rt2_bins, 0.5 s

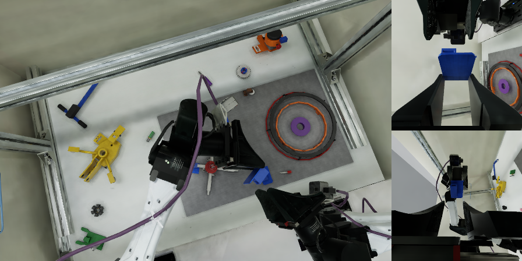R 164 -81 340, 96 28 10, 2 28 -96, 49. L 236 -75 333, -31 -91 -27, 2 28 -96, 35. Camera 233 70 956, 18 -5 -98, -28 -96 0

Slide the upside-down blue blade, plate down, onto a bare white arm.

0 141 129 130 127 130 126 111 128 128 127 128 128 128 255
